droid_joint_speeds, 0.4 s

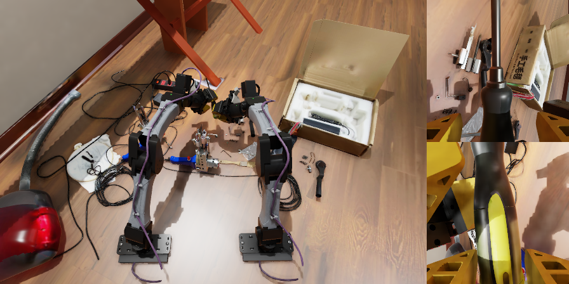R joints 6 120 104 -39 -49 34, 492 -55 201, 30 79 -54, -4 -55 -83, 33. L joints -17 133 124 -33 33 -53, 556 -32 207, 43 -71 -56, 13 -56 82, 53. Camera -180 -48 981, 56 1 -83, -1 -100 -2

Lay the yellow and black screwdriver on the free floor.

[0.00, 0.00, 0.00, 0.00, 0.01, 0.00, 1.00, -0.03, 0.08, 0.08, 0.01, -0.02, -0.02, 0.44]
